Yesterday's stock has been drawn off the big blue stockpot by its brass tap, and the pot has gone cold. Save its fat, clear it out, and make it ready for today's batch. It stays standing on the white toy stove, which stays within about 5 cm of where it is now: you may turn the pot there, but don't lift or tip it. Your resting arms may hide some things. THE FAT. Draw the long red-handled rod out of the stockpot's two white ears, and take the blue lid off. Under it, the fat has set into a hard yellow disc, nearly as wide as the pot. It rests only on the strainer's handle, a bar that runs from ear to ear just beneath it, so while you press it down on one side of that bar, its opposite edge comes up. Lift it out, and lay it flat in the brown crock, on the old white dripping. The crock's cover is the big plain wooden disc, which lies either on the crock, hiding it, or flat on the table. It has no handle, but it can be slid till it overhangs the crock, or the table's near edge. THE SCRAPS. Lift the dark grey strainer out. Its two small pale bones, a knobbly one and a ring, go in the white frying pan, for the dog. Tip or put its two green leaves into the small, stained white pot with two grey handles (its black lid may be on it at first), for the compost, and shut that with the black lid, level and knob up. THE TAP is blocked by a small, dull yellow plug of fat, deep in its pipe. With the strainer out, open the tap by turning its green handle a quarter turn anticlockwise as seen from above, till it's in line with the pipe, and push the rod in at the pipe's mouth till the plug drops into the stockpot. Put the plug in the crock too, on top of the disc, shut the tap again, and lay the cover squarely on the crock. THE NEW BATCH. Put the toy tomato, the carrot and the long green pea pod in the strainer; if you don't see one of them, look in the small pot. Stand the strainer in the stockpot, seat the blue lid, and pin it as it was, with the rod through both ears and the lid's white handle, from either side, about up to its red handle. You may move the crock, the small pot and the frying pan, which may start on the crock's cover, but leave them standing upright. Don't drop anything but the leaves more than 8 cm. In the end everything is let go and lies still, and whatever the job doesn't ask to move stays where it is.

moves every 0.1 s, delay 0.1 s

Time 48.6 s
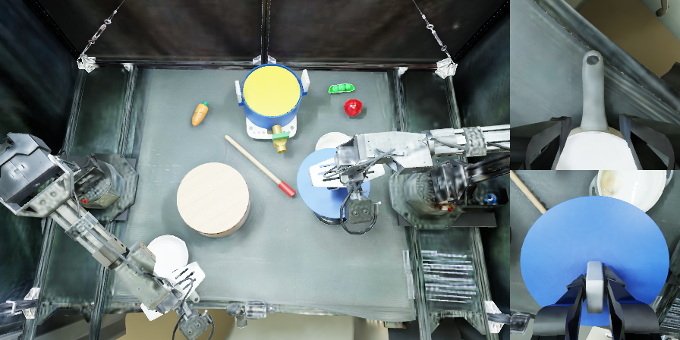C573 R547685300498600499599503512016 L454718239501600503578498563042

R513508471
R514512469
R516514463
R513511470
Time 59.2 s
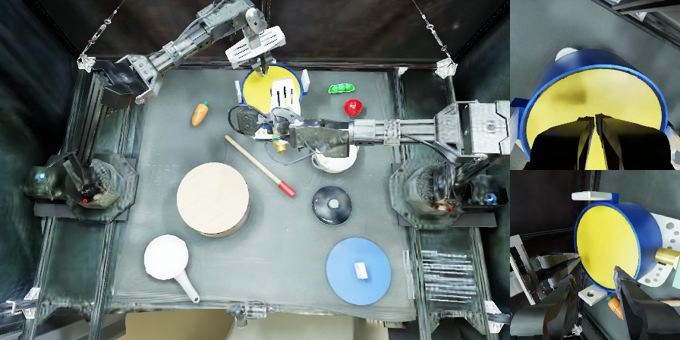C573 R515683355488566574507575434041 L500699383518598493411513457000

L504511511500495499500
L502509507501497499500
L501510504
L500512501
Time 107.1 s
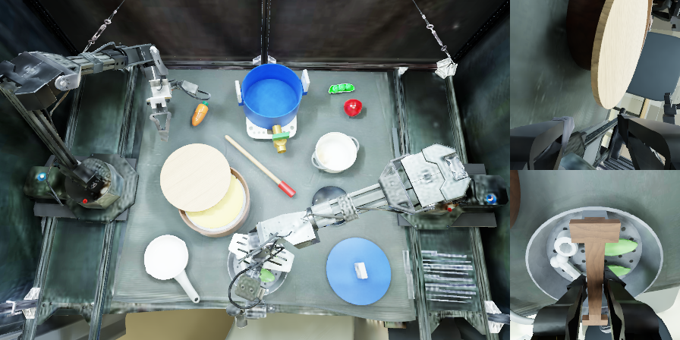C573 R502718254490597476592500460016 L439704333513551415473584547039

L525485512519512507500
L527484512520511506500
L528483512521510505500
L529482513523509503500
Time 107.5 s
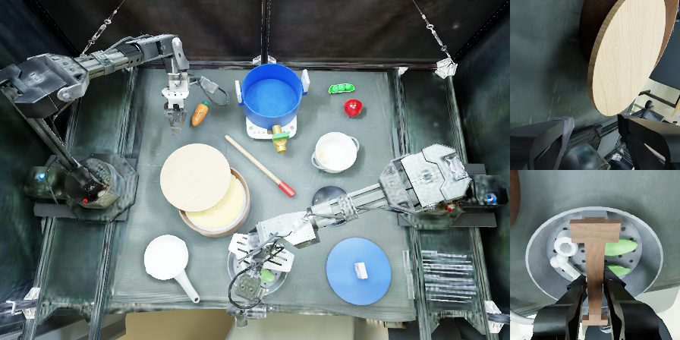C573 R502718254490597476592500460016 L447700337495568427473570567039

L530481514524508502500
L531481514524506500500
L532481515524505498500
L533480514525503497500
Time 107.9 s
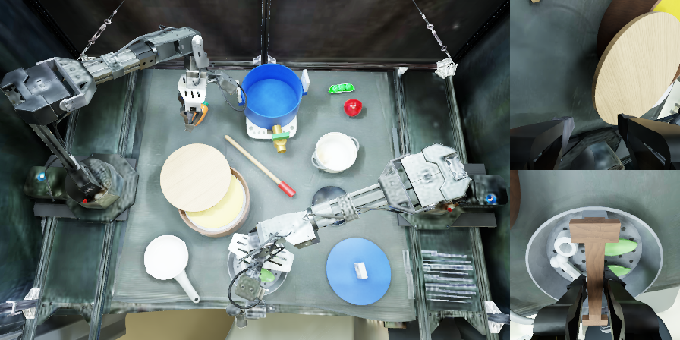C573 R502718254490597476592500460016 L456696341485584447478549584039

L533480514525502495500
L538479513525502494500
L542480512525502493500
L531485508517501494500
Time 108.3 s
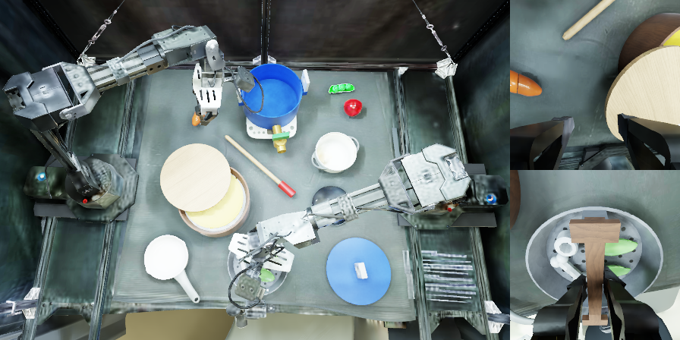C573 R502718254490597476592500460016 L467691346486595473482524595039

L533491504513501495500
L538495506513499496500
L545496503514500495500
L547498498510501495500
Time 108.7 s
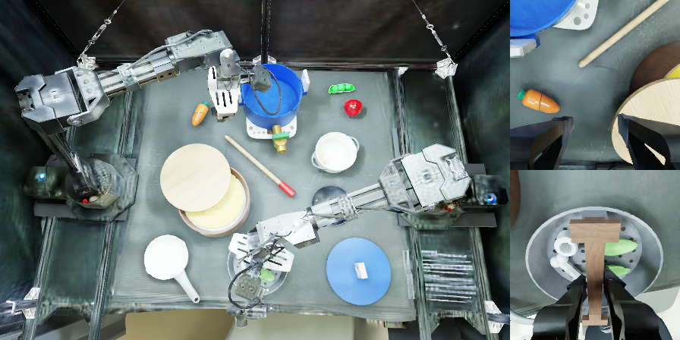C573 R502718254490597476592500460016 L478689348489599489483509598039

L548500496507500495500
L547502496505499495500
L533500497504499496500
L533499496504499496500
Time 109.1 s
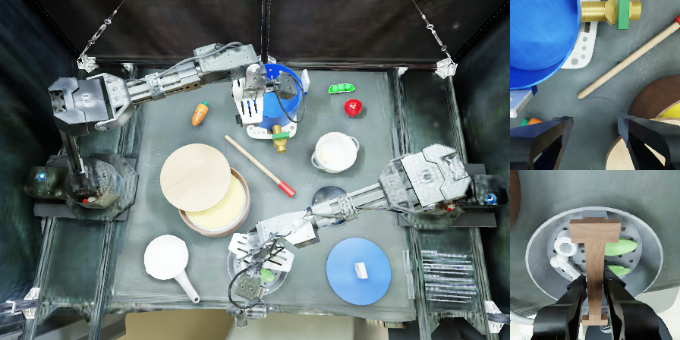C573 R502718254490597476592500460016 L492691346491600495484503599039

L538500496504499496500
L544501494504500496500
L533498495503500496500
L530499495503499496500
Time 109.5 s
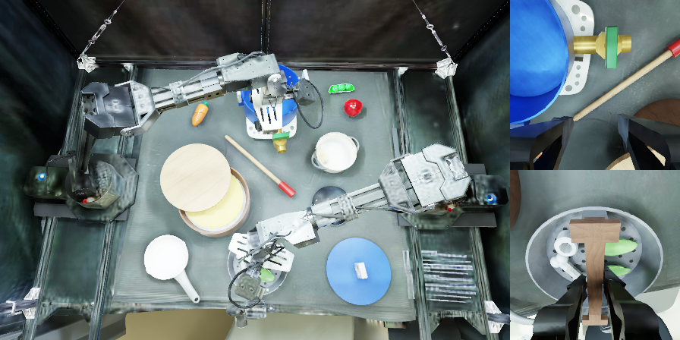C573 R502718254490597476592500460016 L503693344492600498484501599039

L529499497503499495500
L529500497503499496500
L526499496503499496500
L522497497503499496500
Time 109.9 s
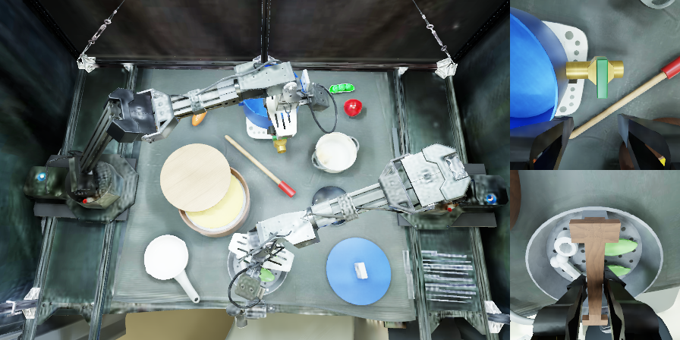C573 R502718254490597476592500460016 L512696343494600500484499599039

L515494499502499496500
L510496500502499496500
L508497499502500496500
L507499500502499496500
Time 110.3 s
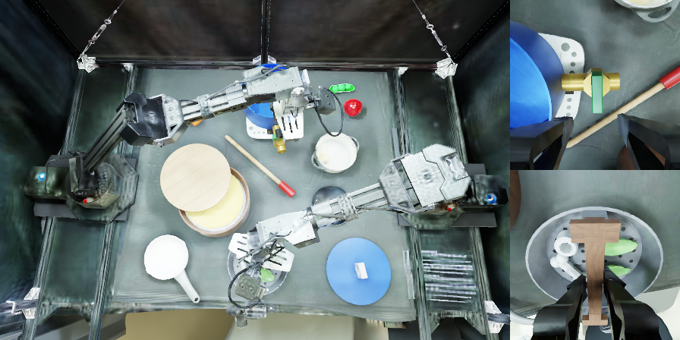C573 R502718254490597476592500460016 L515698342494600500484499599039

L505501499501499497500
L505501499501500497500
L505501499501499497500
L504498500502499497500
